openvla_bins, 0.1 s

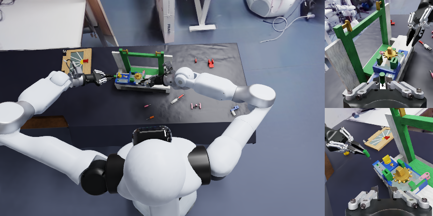R -126 -149 1121, -80 0 61, 49 -59 64, 23. L -285 -182 1125, 74 -17 65, 39 90 -21, 11. Camera 1167, -1 -34 -94

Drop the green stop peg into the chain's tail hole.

128 128 128 128 127 128 66 128 127 130 127 130 127 0
